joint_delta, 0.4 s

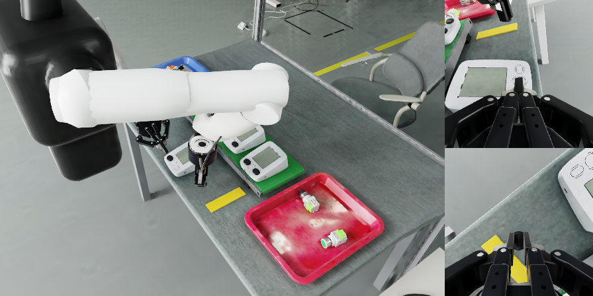R joints -86 -23 139 -112 68 -20 27, 248 -139 66, -1 12 -99, 57 82 10, 15. L joints -41 37 -105 -99 -70 2 9, 217 44 58, 13 -88 -46, -97 -1 -24, 0. Camera -60 -775 870, 37 62 -69, 86 -52 0

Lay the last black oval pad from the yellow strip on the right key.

R562527430463367623654497
